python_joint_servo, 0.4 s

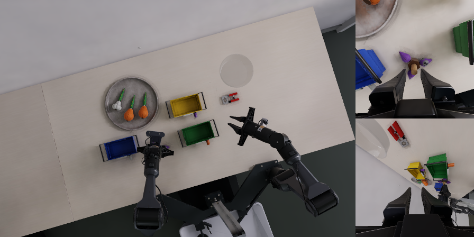R joints 6 76 -42 57 31 84, 309 -144 204, 53 55 -65, -83 50 -25, 25. L joints -19 101 -52 -2 47 6, 276 214 67, 1 0 -100, -38 -93 0, 35. Camera 339 94 1481, 4 -1 -100, -28 -96 0
right.servo_j([0.097, 1.324, -0.728, 0.994, 0.534, 1.466])
right.gripper.move(0.025)
left.servo_j([-0.327, 1.769, -0.911, -0.034, 0.816, 0.108])
left.gripper.move(0.035)

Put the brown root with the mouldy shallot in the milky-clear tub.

right.gripper.move(0.026)
left.servo_j([-0.331, 1.826, -0.880, -0.042, 0.734, 0.112])
left.gripper.move(0.036)
